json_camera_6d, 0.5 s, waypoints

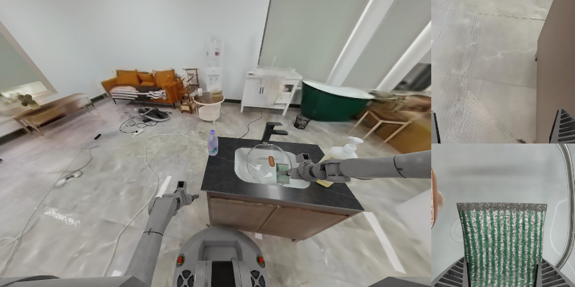R 437 197 798, -8 28 96, 99 11 5, 69. L -182 356 841, 4 31 95, 100 -2 -3, 119. Base. Camera 640, 0 -75 -66
{"right": {"position": [0.437, 0.197, 0.798], "rotation": [0.087, -0.953, 0.291, 0.993, 0.106, 0.050], "gripper": 0.069}, "left": {"position": [-0.182, 0.356, 0.841], "rotation": [-0.004, -0.952, 0.307, 0.999, -0.015, -0.033], "gripper": 0.119}, "base": [0.000, 0.000, 0.000]}

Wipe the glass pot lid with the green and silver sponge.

{"right": {"position": [0.437, 0.208, 0.796], "rotation": [0.090, -0.954, 0.285, 0.993, 0.108, 0.050], "gripper": 0.066}, "left": {"position": [-0.182, 0.356, 0.841], "rotation": [-0.004, -0.952, 0.306, 0.999, -0.015, -0.033], "gripper": 0.119}, "base": [0.000, 0.000, 0.000]}
